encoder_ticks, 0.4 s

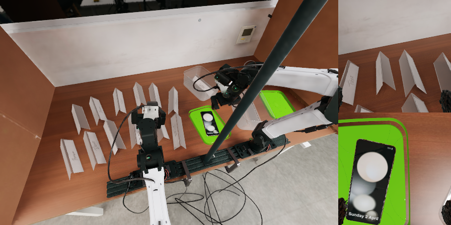R joints 31 70 52 -60 9 30, 212 -150 128, 25 -2 -97, 2 -100 2, 90. L joints -4 1 2 -6 3 9, 240 219 182, 99 -12 -10, -14 -98 -17, 90. Camera -168 234 667, 59 -16 -79, -26 -96 0
2400,2846,2635,1365,2148,2384,90,2002,2060,2067,1976,2078,2156,90

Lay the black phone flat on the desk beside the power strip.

2414,2951,2732,1303,2084,2389,90,2002,2060,2067,1976,2078,2156,90
